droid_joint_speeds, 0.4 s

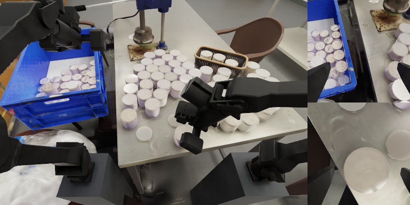R joints 64 72 45 -41 -1 -5, 118 -55 81, 14 34 -93, 93 -37 1, 86. L joints 0 71 73 -44 -1 0, 353 301 270, 75 1 -67, 1 -100 -1, 86. Camera -139 55 552, 63 0 -77, 0 -100 -1

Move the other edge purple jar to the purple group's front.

[-0.01, 0.02, -0.11, 0.14, -0.02, 0.01, 0.00, 0.00, 0.00, 0.00, 0.00, 0.00, 0.00, 0.00]
